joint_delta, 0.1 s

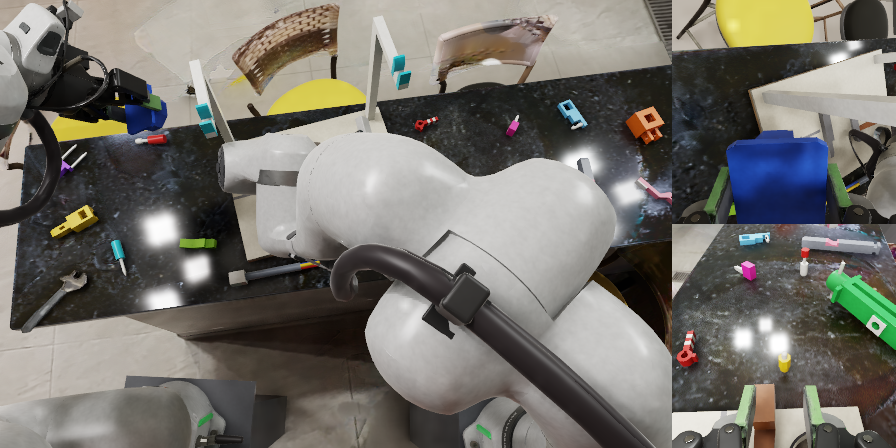R joints 54 36 -8 -108 -47 100 150, 473 -84 90, 25 -84 -48, -96 -28 -2, 33. L joints 10 -12 7 -140 -39 129 36, 488 346 252, 26 -46 -85, 7 -87 49, 61. Camera 75 5 917, 32 2 -95, 4 -100 -1

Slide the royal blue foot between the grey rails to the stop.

R492422502418531522493504 L491449522492430439548460
